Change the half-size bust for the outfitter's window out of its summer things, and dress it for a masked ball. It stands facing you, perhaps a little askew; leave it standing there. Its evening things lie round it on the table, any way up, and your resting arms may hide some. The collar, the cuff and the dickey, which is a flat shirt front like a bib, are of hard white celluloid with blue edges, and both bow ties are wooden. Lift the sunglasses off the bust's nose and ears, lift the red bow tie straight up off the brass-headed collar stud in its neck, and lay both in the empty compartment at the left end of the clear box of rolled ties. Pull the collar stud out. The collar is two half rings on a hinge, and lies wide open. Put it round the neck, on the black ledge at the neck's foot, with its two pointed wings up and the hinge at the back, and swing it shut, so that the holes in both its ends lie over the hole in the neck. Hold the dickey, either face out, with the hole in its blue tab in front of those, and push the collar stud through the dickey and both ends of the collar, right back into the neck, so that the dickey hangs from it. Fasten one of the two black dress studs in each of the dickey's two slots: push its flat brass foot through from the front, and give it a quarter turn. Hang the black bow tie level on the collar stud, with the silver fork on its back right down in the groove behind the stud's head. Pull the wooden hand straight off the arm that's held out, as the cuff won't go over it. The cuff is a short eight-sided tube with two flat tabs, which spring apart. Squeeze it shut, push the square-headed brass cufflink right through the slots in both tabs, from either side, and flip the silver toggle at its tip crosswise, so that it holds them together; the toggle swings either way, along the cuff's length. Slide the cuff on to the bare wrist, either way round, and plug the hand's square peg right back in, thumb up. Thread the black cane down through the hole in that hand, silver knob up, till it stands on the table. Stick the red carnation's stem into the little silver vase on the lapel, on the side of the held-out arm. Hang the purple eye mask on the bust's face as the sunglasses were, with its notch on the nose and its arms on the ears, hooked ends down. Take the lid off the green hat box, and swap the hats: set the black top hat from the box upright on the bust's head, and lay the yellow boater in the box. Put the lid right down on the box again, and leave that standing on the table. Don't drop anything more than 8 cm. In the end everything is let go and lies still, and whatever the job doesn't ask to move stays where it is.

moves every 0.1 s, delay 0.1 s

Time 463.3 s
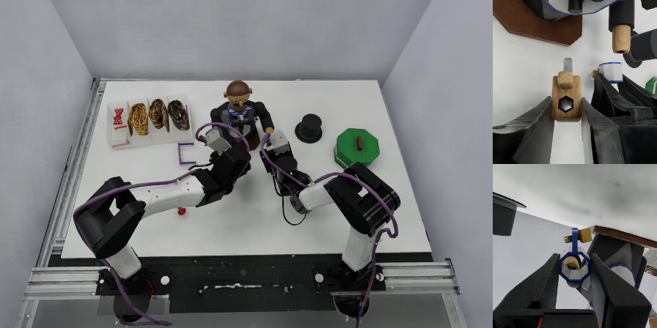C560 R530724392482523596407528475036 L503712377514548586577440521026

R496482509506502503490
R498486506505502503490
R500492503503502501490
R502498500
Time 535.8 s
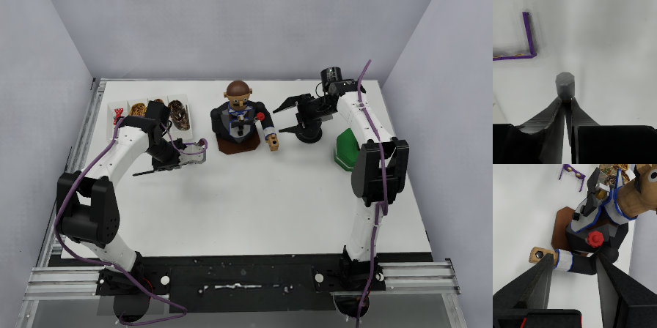C560 R532696401436573523468447579053 L451717371534593514508512401008

R517491481513491490500 L547467517510493477493
R518490481514490489500 L549464518511493476493
R519490481514490489500 L550462518511493476493
R518491482513490489500 L547463518511493477493
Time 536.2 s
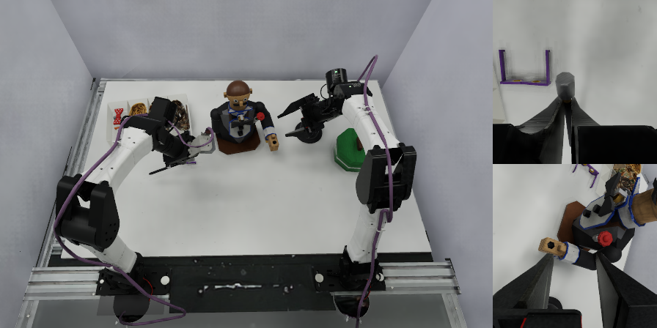C560 R536696396440576526456442569053 L462712374547585522518516403008

R519491482513490489500 L548462518511493476493
R519492481514490489500 L549461518511493475493
R517493482512491490500 L546463516510494477493
R519492481514490489500 L547463514510494476493
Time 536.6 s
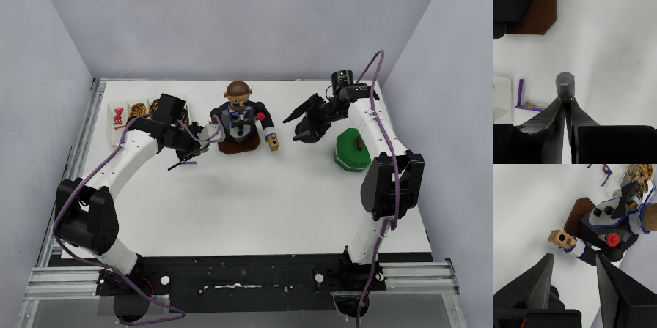C560 R541695392445578529445440558053 L473705379558575532529519406008

R520490482516489488500 L547464513510494476493
R520492482515489488500 L543466511509494477493
R520491484516490488500 L544464512510494477493
R519491486516490488500 L544461513510494476493
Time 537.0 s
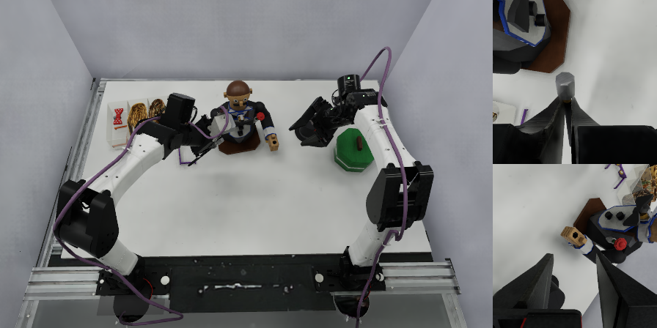C560 R545694386450580533435440546053 L485699382567562540538518409008

R517493487515491489500 L540463512510494478493
R515493490513492491500 L541462513511493477493
R513493493512493492500 L541463514511492477493
R511494496510495494500 L537466514510492479493
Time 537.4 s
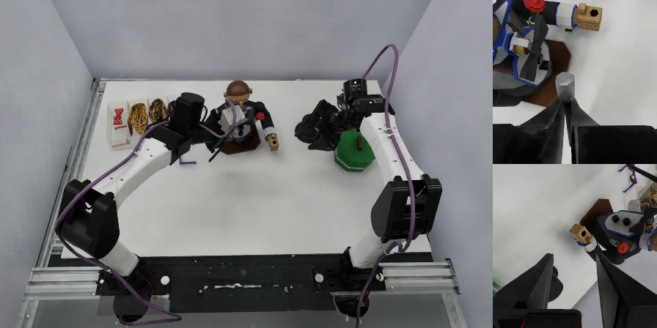C560 R549693381454580538426441534053 L497692384574548547545515412008

R508495498507497496500 L538465516510492478493
R506495500506498497500 L538467518510491478493
R504495501505499498500 L534472517509491480493
R504495501504499499500 L536471516509491479493
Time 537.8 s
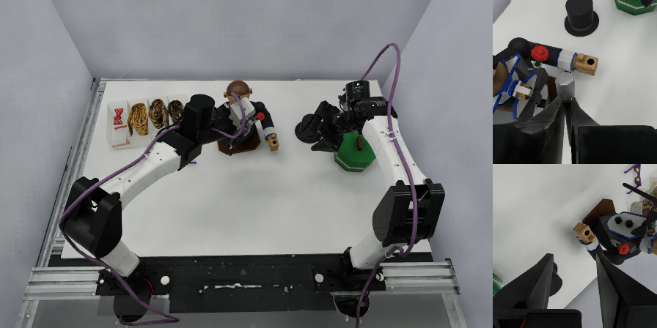C560 R551693380455580539424442529053 L507685386578533553552513415008

R503495500504500499500 L537467517509490478493
R503494501503500499500 L533467516509491479493
R502495500 L534464517510490479493
R501498501 L531458517511490479493
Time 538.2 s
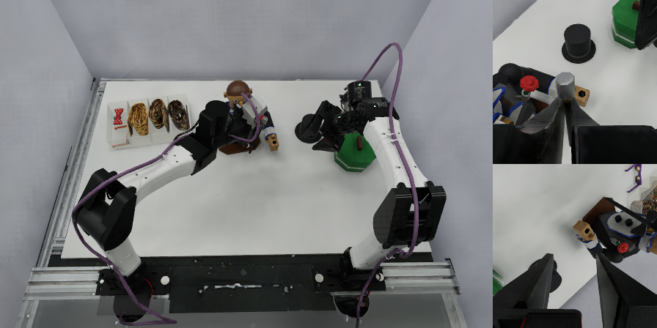C560 R551692380456579542423442527053 L519684389578521559559506420008

L527455516512491480493
L523457514511492481493
L518461513510493483493
L513465511509494486493
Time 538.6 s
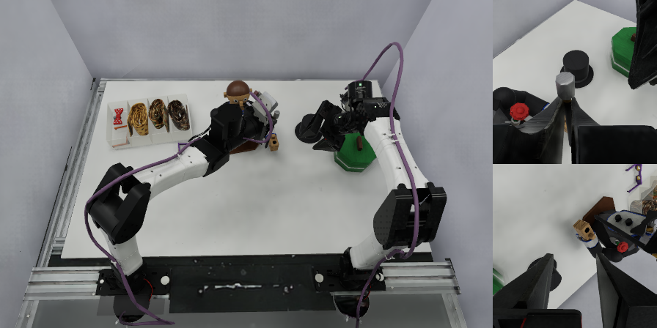C560 R552692380456579542423443527053 L528679391576509565565502424008

L508474508508496489493
L504481505507497491493
L502483504507498492493
L502488503506498493493
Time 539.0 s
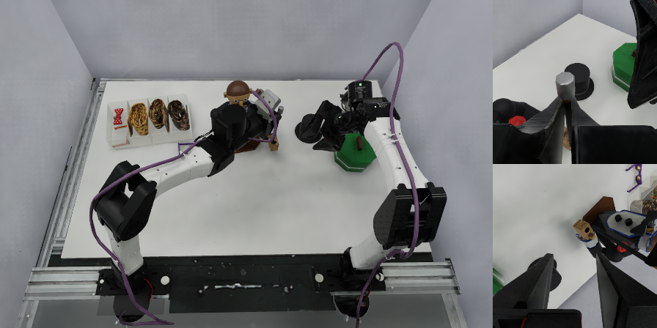C560 R552692380456579542423443527053 L530677393574504567567501426008

L501493502505499494493
L501497502504499495493
L501501501503499496493
L500503500503499496493
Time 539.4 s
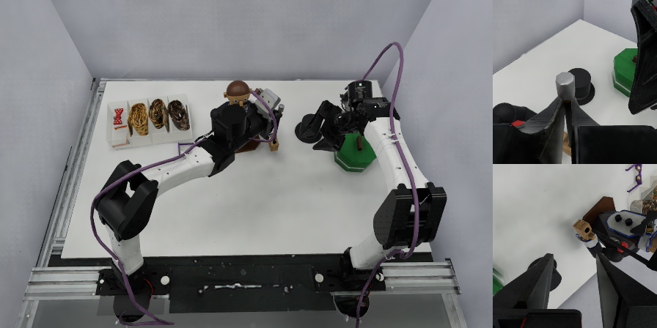C560 R552692380456579542423443527053 L531676394573501568568501427008

L500502500503499497493
L500499500503499496493
L500496500503499496493
L500495500504499496493
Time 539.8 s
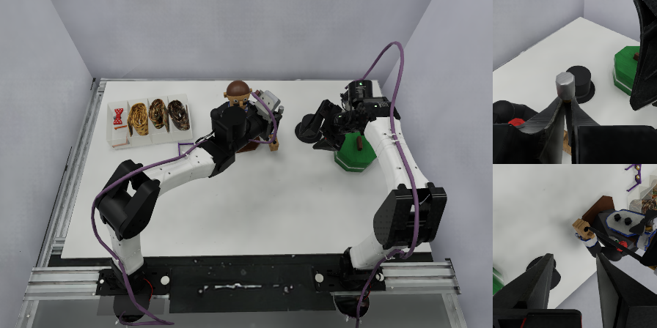C560 R552691381456579542423442527053 L531678394573502568568501427008

L500495500504499496493
L500495500503499497493
L500495500503500497493
L500495500502500498493
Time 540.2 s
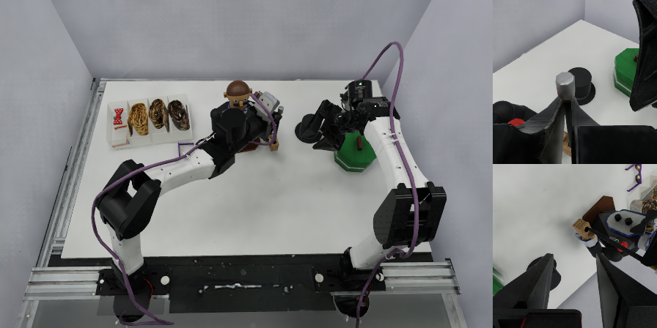C560 R552692381456579542423443527053 L531678394573499568568501427008

L500496500
hold
hold
hold
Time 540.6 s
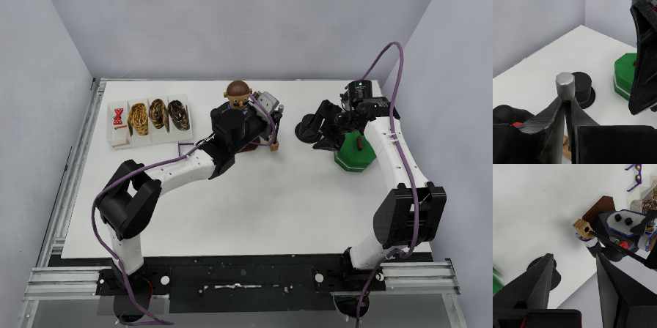C560 R552692381456579542423443527053 L531677394573497568569501427008

hold
L500502500
L500503500
L500505500
L500507500
L500509500
L500510500
L500508500
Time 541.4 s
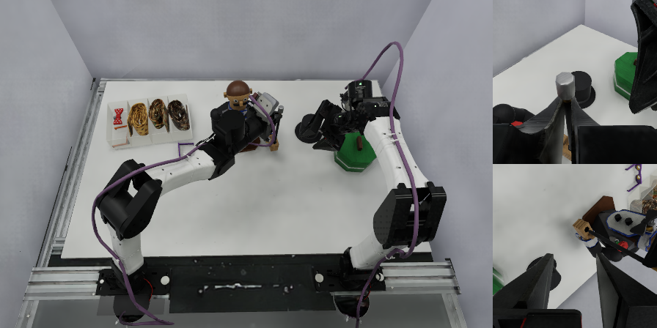C560 R552692381456579542423443527053 L531678394573497568569501427008

L500505500
hold
hold
hold
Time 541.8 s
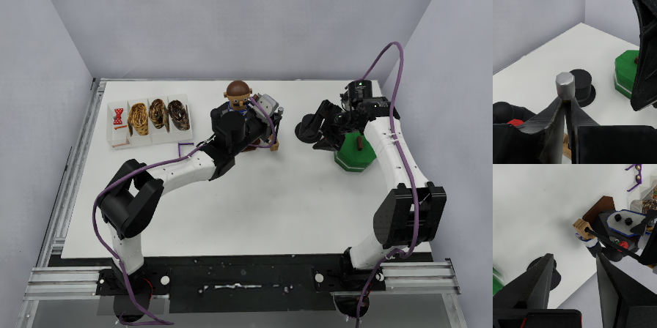C560 R552692381456579542423443527053 L531679394573497568569501427008

L499502500
hold
hold
hold
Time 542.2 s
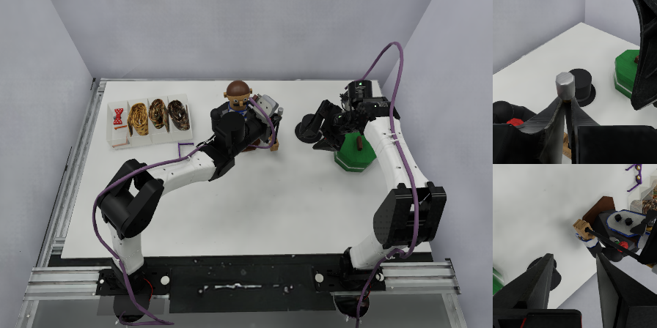C560 R552692381456579542423443527053 L531679394573497568569501427008

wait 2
L501501500
L501503500
L501504500
L500505501
L500506501
L500506500
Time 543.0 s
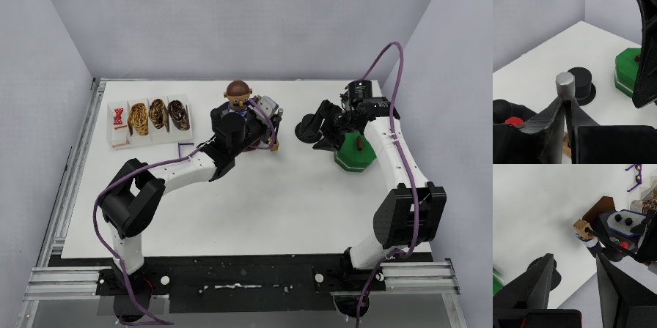C560 R552692381456579542423443527053 L531681394573498568569501427008

L500504500
L500501500
L501499500
L501498499
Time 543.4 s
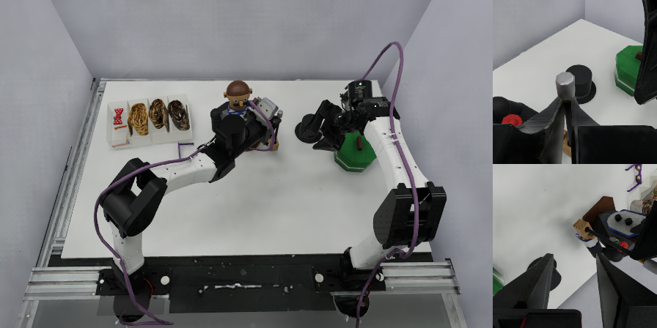C560 R552692381456579542423443527053 L531683394573498568569501427008

L501498499
hold
L501502501
L501505501501500499493
L500511502
L500516503
L500518503
